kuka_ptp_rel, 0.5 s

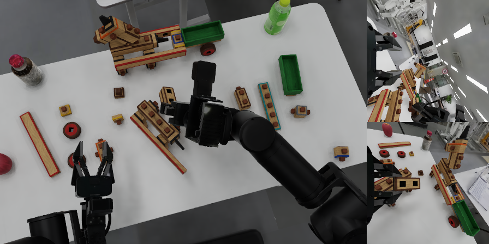R joints -29 -12 33 -93 -100 35 -68, 525 8 182, 51 33 -79, -16 -87 -46, 31. L joints -85 50 -151 -105 40 -40 79, 462 216 227, 98 -18 4, -15 -92 -36, 49. Camera 239 46 1045, 27 -7 -96, -25 -97 0

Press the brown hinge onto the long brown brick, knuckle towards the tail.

R: PTP_REL {A1 -1.28, A2 1.38, A3 4.30, A4 -2.43, A5 -6.33, A6 -7.00, A7 -2.08}
R: GRIP(0.0)
L: PTP_REL {A1 9.54, A2 0.36, A3 8.62, A4 10.39, A5 -14.32, A6 0.68, A7 -0.38}
L: GRIP(49.5)
